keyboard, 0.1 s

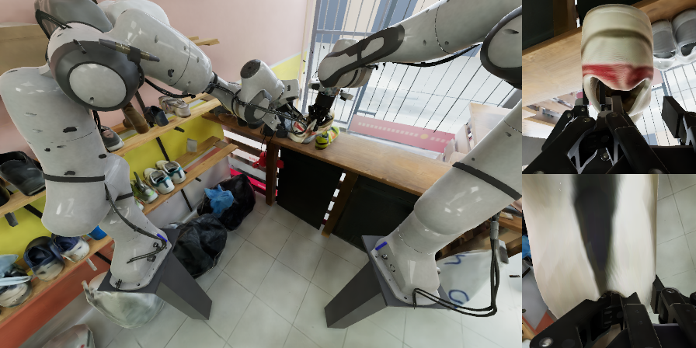R 241 448 784, -17 99 1, 51 10 -85, 18. L 151 385 775, 55 69 48, -54 -15 83, 44. Camera 716, -1 69 72, 100 2 0

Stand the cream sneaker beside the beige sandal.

R> x18 L> r1 w1
